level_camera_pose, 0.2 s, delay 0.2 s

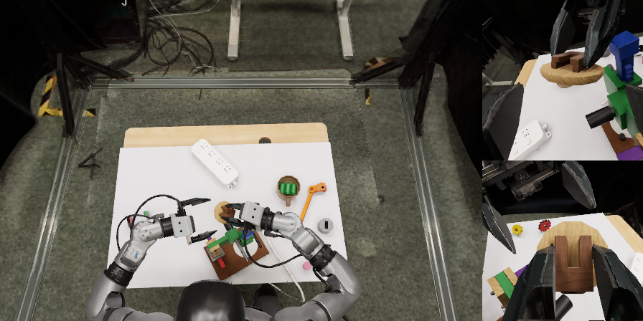R -43 902 223, -93 27 26, 25 -7 97, 28. L -90 903 213, 91 28 31, 21 35 -91, 79. Camera 1196, -1 92 38, 100 1 0
R489726306407527526525493597028 L478726303591528531521535409079

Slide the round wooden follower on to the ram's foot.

R489725306407527526525492597000 L478726303591528531521535409080
